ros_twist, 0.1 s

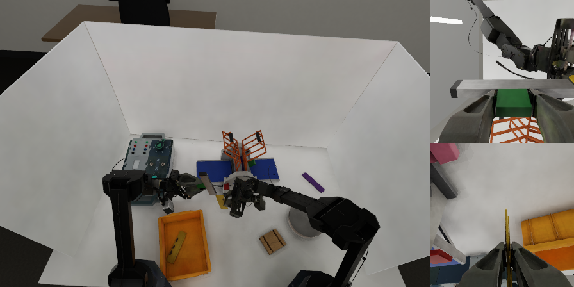R 306 12 112, 3 48 -88, -99 11 3, 3. L 319 110 239, -11 -93 35, -8 -34 -94, 32. Camera -73 63 980, 62 1 -78, 5 -100 3

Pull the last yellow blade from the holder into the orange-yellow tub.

right_twist: {linear: {x: -0.002, y: 0.001, z: 0.015}, angular: {x: 0.00, y: 0.00, z: 0.00}}
right_gripper: {position: 0.000}
left_twist: {linear: {x: 0.003, y: -0.004, z: 0.014}, angular: {x: 0.09, y: -0.18, z: 0.01}}
left_gripper: {position: 0.000}
